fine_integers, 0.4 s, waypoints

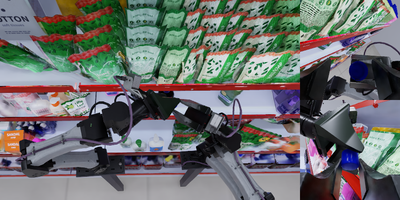R 97 -69 417, 22 73 64, 78 -53 33, 30. L 117 -54 424, 63 -78 -1, -55 -46 69, 74. Camera -232 28 1178, 42 -3 -91, -7 -100 0
9674,-6949,41684,-7030,-8262,-21348,2950,11727,-5423,42368,17027,-1034,11403,7392

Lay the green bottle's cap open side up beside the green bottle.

9849,-6855,41489,-7107,-8291,-21313,0,11034,-5596,42766,16738,-1339,11144,7366
